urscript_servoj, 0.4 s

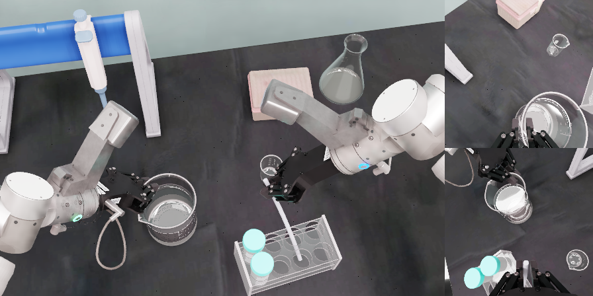R joints 66 40 -69 -79 45 51 53, 491 -70 146, 3 63 -77, 88 -39 -28, 11. L joints -51 44 56 -87 -51 52 -27, 537 114 100, 34 -59 -74, -75 -64 16, 10. Camera 168 44 985, 43 -6 -90, -13 -99 0
servoj([1.1586, 0.6940, -1.1957, -1.3727, 0.7774, 0.8929, 0.9184]) # right
rq_move(217) # right
servoj([-0.8887, 0.7659, 0.9724, -1.5148, -0.8823, 0.9100, -0.4626]) # left
rq_move(218) # left

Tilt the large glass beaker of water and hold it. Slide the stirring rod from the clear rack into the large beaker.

servoj([1.1587, 0.6934, -1.1955, -1.3726, 0.7798, 0.8944, 0.9230]) # right
rq_move(255) # right
servoj([-0.8887, 0.7660, 0.9724, -1.5155, -0.8840, 0.9105, -0.4591]) # left
rq_move(255) # left
